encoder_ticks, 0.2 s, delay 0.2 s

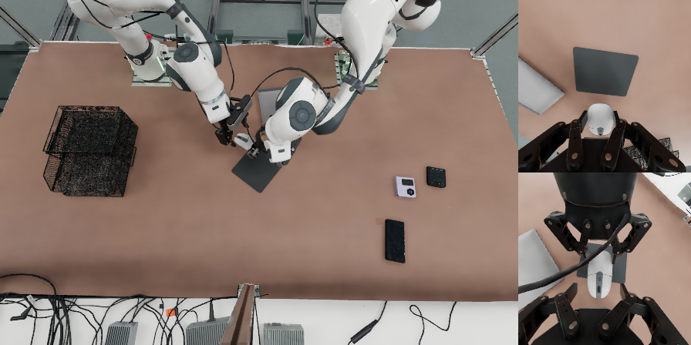R joints 21 16 26 -127 -6 164 -12, 440 -47 164, 19 34 -92, 87 -49 0, 88. L joints -34 32 -8 -95 -24 128 -87, 472 6 155, -20 -34 -92, 87 -50 0, 57. Camera 837 26 931, -32 0 -95, -1 100 0
2291,2233,2341,607,1985,3918,1914,88,1666,2416,1953,967,1770,3509,1053,57

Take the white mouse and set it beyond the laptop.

2320,2260,2312,623,1956,3928,1951,88,1666,2416,1953,967,1770,3509,1053,17
